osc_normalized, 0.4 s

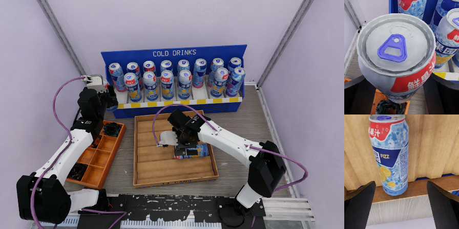R 249 -85 126, 15 16 -97, 98 10 17, 79. L 432 300 273, 97 13 -20, 13 -99 0, 65. Camera -95 -21 892, 56 2 -83, 1 -100 -2

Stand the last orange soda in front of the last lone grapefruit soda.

[-0.010, 0.005, -0.276, -0.154, 0.150, 0.001, -0.77, 0.378, -0.032, 0.023, 0.004, -0.056, 0.001, 0.47]
